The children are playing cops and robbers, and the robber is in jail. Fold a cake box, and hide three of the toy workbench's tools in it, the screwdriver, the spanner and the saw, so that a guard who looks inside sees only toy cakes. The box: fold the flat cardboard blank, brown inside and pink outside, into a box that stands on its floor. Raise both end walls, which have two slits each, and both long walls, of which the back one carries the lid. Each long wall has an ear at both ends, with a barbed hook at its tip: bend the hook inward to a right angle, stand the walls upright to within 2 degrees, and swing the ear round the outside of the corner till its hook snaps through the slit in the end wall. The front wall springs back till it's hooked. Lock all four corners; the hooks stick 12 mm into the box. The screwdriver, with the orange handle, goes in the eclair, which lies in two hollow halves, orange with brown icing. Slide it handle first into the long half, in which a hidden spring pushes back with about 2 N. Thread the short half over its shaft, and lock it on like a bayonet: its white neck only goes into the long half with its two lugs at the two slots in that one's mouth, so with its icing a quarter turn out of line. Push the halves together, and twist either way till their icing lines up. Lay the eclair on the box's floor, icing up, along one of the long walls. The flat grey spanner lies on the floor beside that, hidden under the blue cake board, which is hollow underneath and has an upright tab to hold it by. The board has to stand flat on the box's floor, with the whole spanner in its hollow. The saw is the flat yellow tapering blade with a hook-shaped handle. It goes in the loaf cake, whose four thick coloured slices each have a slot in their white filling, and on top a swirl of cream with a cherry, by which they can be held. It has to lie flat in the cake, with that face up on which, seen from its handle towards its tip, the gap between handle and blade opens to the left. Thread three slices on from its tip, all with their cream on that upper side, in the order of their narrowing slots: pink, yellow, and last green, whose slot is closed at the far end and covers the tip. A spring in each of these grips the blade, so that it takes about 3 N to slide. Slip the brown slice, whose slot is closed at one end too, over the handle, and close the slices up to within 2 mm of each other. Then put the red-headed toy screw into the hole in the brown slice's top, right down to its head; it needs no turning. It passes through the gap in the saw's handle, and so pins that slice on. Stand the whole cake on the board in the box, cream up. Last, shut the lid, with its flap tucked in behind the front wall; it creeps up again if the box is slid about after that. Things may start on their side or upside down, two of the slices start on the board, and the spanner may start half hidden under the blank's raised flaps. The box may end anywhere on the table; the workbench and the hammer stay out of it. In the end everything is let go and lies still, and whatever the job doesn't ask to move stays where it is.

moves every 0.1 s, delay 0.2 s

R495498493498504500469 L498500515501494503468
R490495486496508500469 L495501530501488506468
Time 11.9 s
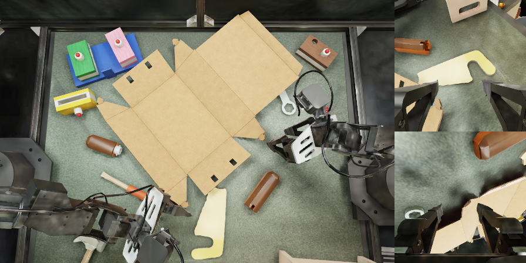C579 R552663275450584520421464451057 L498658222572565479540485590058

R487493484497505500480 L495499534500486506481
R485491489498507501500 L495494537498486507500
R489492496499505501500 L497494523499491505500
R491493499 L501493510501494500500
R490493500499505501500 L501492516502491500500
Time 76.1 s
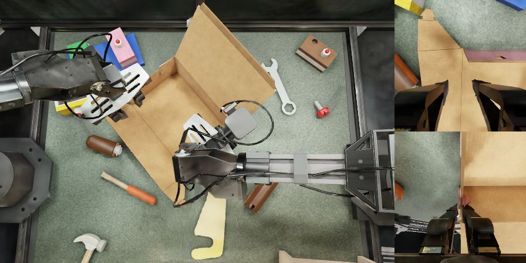C579 R524662276545581537438499578005 L465660292501600501424502434030

R500503499 L498504501
R500503499 L498504501
R500503499 L498504501
R501503500 L498503500
R501503499
R500503499
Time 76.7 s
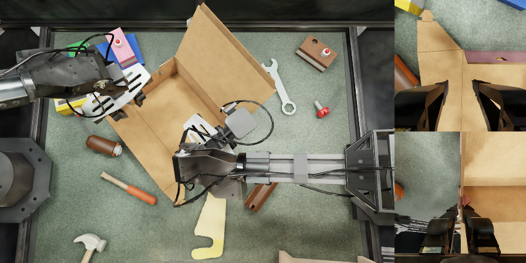C579 R524662276545581537438499578005 L465661292500600500424500435030

R500503499
R500503499
R500503499
R501503499
R501503499
R500503499
R500503499
R500503499
R500503499
R501503499
R501502499
R501503500
R500503499 L492501495504500495500
R500503499 L484504490508501490500
R501503499 L480503487511501487500
R500503499 L481503487510501488500
R500503499 L484503488508501490500
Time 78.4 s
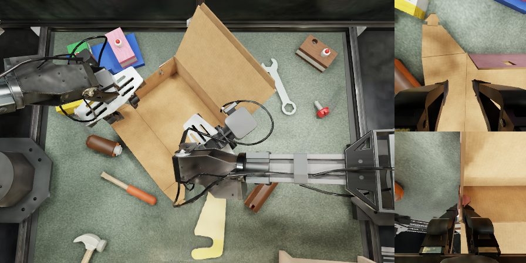C579 R524662276545581537438499578005 L461662291506600505424508436030

R500503499 L489502491505501494500
R500503499 L491502492504501496500
R500503499 L491503492503501496500
R501503499 L491503493503501495500
R500503499 L491503494503500496500
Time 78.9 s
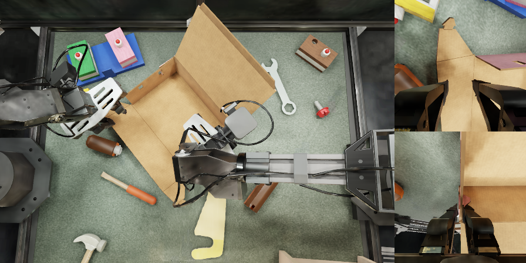C579 R524662276545581537438499578005 L456663288519597516425525438030

R500503499 L491503494504500496500
R501503499 L491504493503500496500
R500503499 L493503494503501497500
R501503499 L494503495
R500503499 L496503496
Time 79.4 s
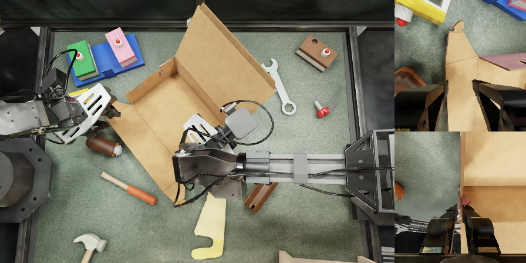C579 R524662276545581537438499578005 L453663287525594521428533440030

R500503499 L498503496
R500503499 L498503496
R501503499 L498503496
R501503499 L498503496
R500503499 L498502497
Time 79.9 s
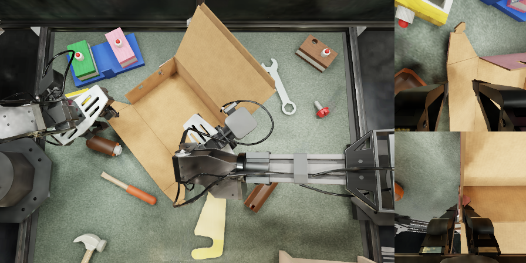C579 R524662276545581537438499578005 L452663286526594522427534440030

R500503499 L499502498
R500503499 L499501499
R501503499
R500503499
R500503499
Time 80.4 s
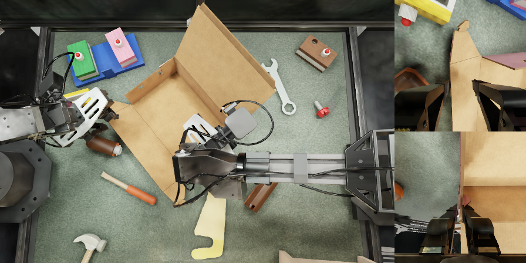C579 R524662276545581537438499578005 L452664286526594522427534440030

R500503499
R500503499 L500507500
R501503499 L501514500
R500503499 L500520499
R501503499 L499521500
R500503499 L500515501
R500503499 L501509503
R500503499 L502505504
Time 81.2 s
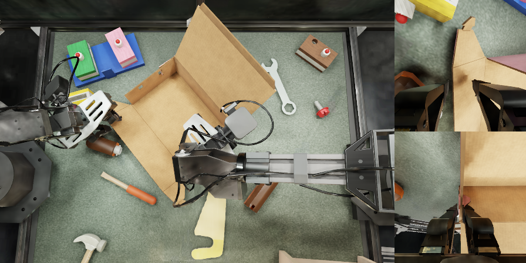C579 R524662276545581537438499578005 L453669286526594522427534440030

R501504500 L504502505
R500503499 L505500507
R501503499 L507499508
R501503499 L507493509500499500500
R501503499 L507487510499498500500
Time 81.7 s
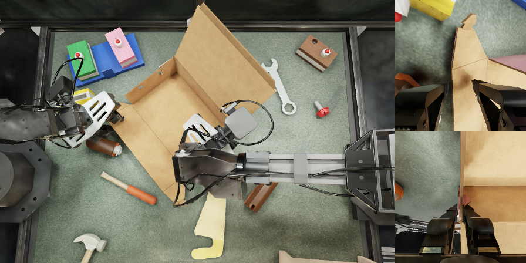C579 R524662276545581537438499578005 L454671286526594521427533440030

R500503499 L508484511497499503500
R501504499 L512482512496499504500
R500503499 L514483513494499506500
R501503499 L514485513493499508500
R500503499 L513488513492499509500
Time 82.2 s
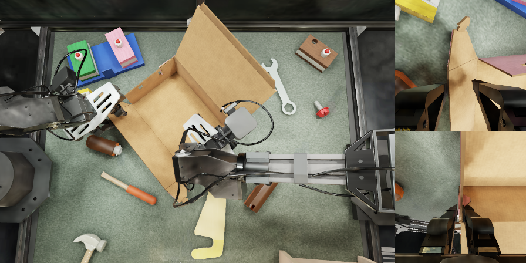C579 R524662276545581537438499578005 L457666289519597516425525439030

R500503499 L513490512493499508500
R501503499 L512492511494500507500
R501503499 L509494509496500504500
R500503499 L508495508497500503500
R501503500 L508496508497499503500
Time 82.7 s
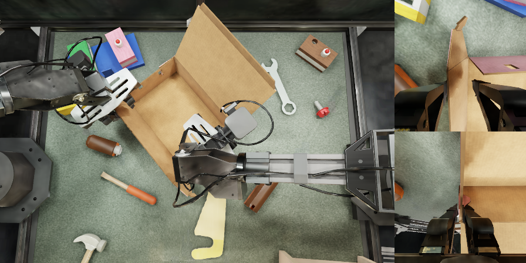C579 R524662276545581537438499578005 L460663292507600507423510437030

R501503499 L510496509496499504500
R501504499 L509496509496500505500
R501503499 L508496508496500504500
R501503499 L506497506
R501503499 L505497506
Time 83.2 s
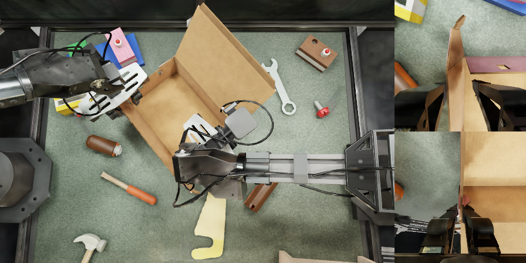C579 R524662276545581537438499578005 L463662294499600500423499437030

R500503499 L504497505
R501503499 L503497505
R501503499 L503496505
R500503499 L503496505
R500503499 L502497504
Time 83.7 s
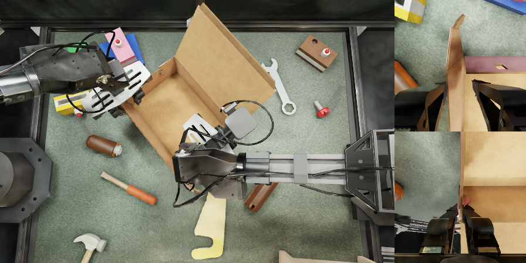C579 R524662276545581537438499578005 L464662294498600499423498437030

R500503499 L501499502
R501503500
R500503500
R500503499
R500503499
R501503499
R501503499
R501503499 L500500501500500500470
R500503499 L500500501500500500470
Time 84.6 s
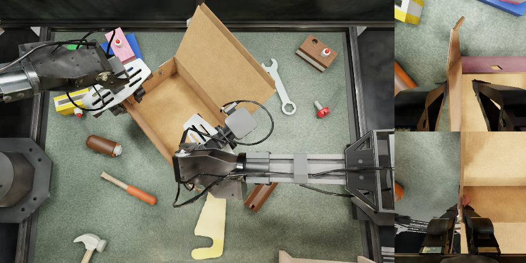C579 R524662276545581537438499578005 L464662295499600499423499436030

R500503499 L501499501501500500484
R500503499
R500503499
R500503499
R501503499
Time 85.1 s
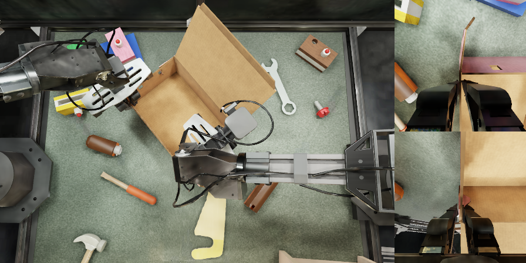C579 R524662276545581537438499578005 L464661295499600499423499436003

R500503499
R501503499 L501502501
R501503499 L501505501
R500503499 L500505500
R500503499 L500504499
R501503499 L500504499
R500503498 L500504499
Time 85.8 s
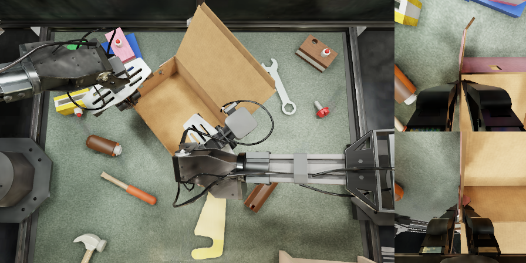C579 R524662276545581537438499578005 L464662296499600501422499437003

R500503499 L500504499
R501503499 L500504498
R501503498 L500503498
R501503499 L499503498
R501503499 L499503498
R501503499 L500503498
R501503499 L500503498
R501503499 L499503498
R501503498 L500503498
R501503499499498499526 L500502498
R501503499499498499526 L500503498
R501501499499499499519 L500503499
R502498500 L499503498
R502498499 L499502498
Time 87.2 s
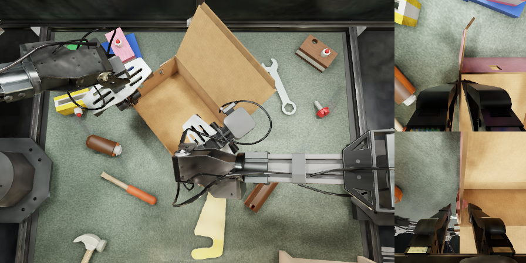C579 R523663276544582537437499577028 L465662296499600501422500437003

R502498500 L499503497
R501498500 L499503498
L499503498
L499502498
R500487499 L499502498
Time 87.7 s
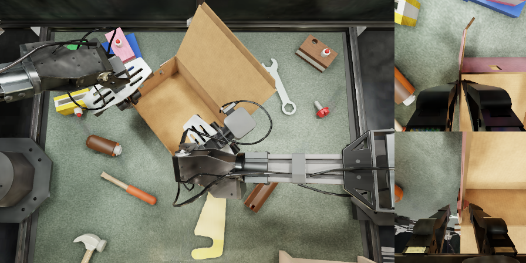C579 R524663276545581537437500578030 L465662296499600501422500437003

R499474500 L498503497
R498463499 L499502497
R494456498501499503500 L499502498
R492467493499491503500 L499502498
R490481489497483503500 L498502498
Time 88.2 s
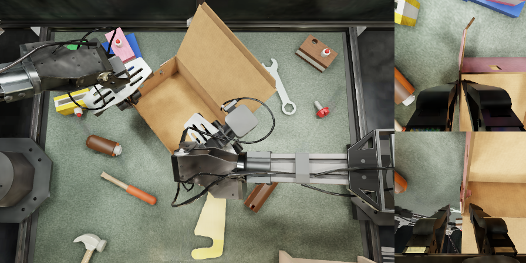C579 R525655276548580537437503577030 L465662296499600501422500437003

R489489486496478503500 L498502498
R491493486496477502500 L499502497
R492494488497477502500 L498502498
R492494490497478502500 L498502498
R492494491496478502500 L498502498
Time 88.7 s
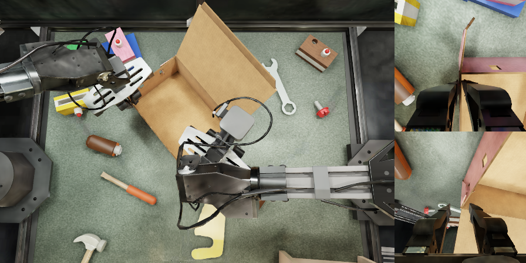C579 R523652271538582543418507557030 L465662296499600501422500437003

R492494491496478502500 L498502498
R492495491496479502500 L498502498
R492494491496479503500 L498502498
R492494490496478503500 L499503497
R492494490496478502500 L498503498
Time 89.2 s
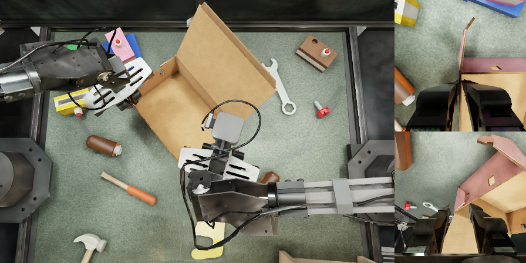C579 R520653267522585548403512523030 L465662296499600501422500437003

R492495490496478502500 L498502498
R492495490496478502500 L498503498
R491494490496478502500 L498502498
R492495490496478502500 L498502498
R492496489495478502500 L498503498
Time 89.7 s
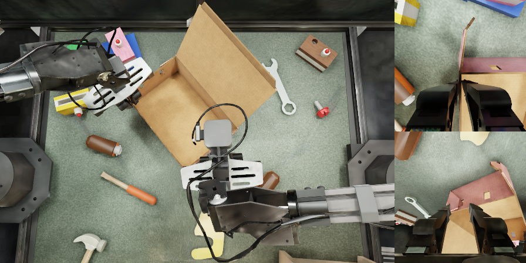C579 R518653263508588546401513492030 L465662296499600501422500437003

R491495488495478502500 L498503498
R491495488495479502500 L498502498
R492496488495479502500 L498503498
R492495488495479502500 L498502498
R492495488495479502500 L498503497
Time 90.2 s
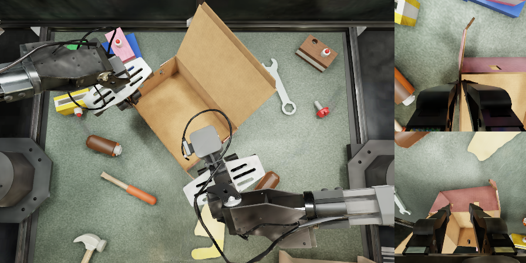C579 R516654259495591540410514458030 L465662296499600501422500437003

R491495488495479502500 L498503498
R491495489495479502500 L499502497
R491496489494479502500 L498503497
R491496491494480502500 L498503498
R491495491494480503500 L498503498
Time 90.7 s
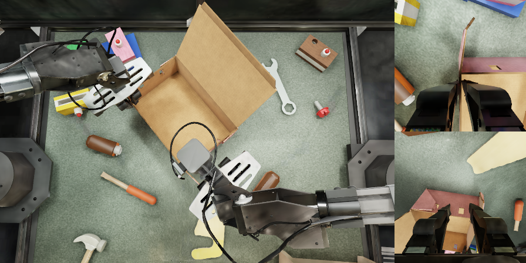C579 R513654253484594528434511426030 L465662296499600501422500437003

R491495492494480503500 L498503498
R492495489494480502500 L498502498
R491495487494480502500 L498503498
R492502489495483502500 L498502498
R492507492496487503500 L498502498
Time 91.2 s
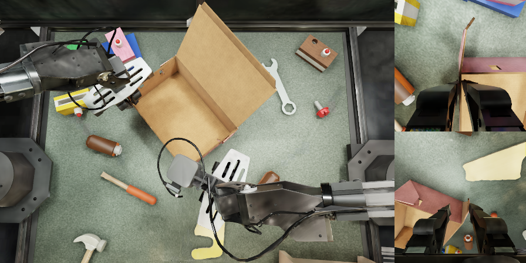C579 R512655249478596516460506409030 L465662296499600501422500437003

R493507495497493503500 L498502498
R494509499498498502500 L498503498
R494511501 L498503498
R494513502 L498502498
R495509502 L498502498
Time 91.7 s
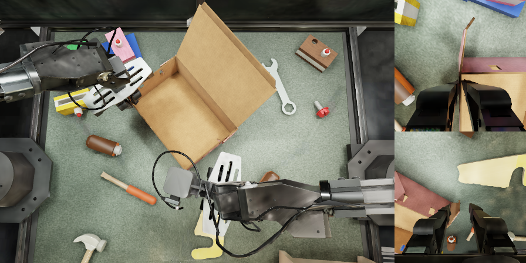C579 R510657245475596508475502403030 L465662296499600501422500437003

R495508502 L498502498
R495508502 L498502498
R495510502 L498503498
R495509502 L498503498
R495508502 L499503497
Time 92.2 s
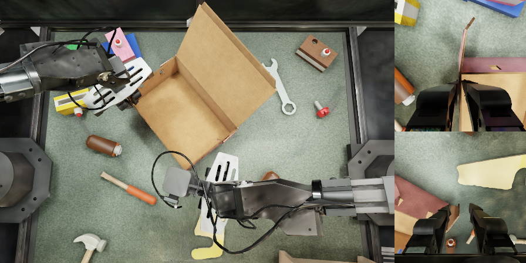C579 R509660246475596508475501403030 L465662296499600501422500437003

R496505502 L498502498
R497504502 L498502498
R497502501 L498503498
R497502502 L498503498
R497502502 L498503498
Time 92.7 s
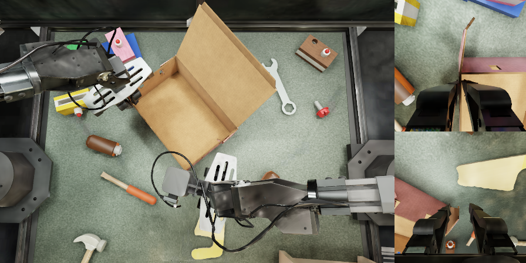C579 R509662246475596508475501403030 L465662296499600501422500437003

R497501502 L498503498
R498501501 L498502498
L499503497
R498499500 L499502497
L498502498
L498503498
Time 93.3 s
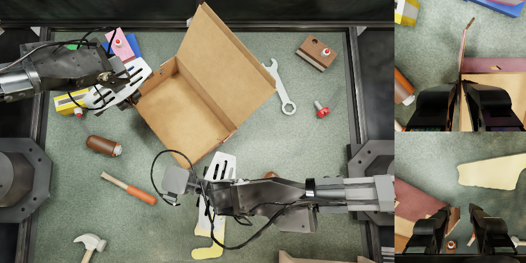C579 R508663246474596508475501403030 L465662296499600501422500437003

L498503498
R499498500 L498503498
L498503498
R499498500 L499502498
L498502498
L498503498
R500499500500500500470 L498503498
R500498501500500500470 L498503498
R500498501500500500483 L498502497
L498503497
R500498502 L499503498
R500499503 L498503498
